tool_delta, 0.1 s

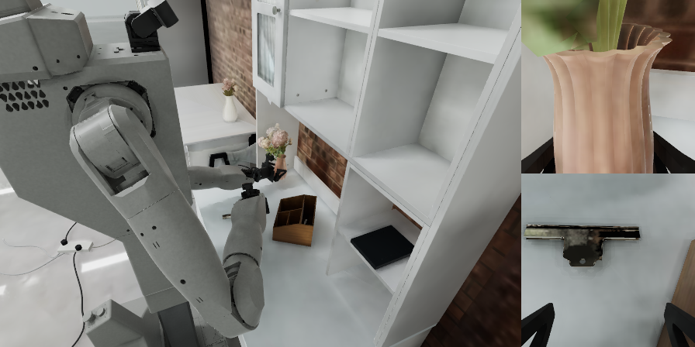R -38 826 922, -4 80 60, 98 -9 18, 89. L 106 854 1290, 81 14 57, 57 1 -82, 67. Camera 940, 0 56 83, 100 0 0

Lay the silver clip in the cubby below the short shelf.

R519488526506502502501 L500500500500500500493
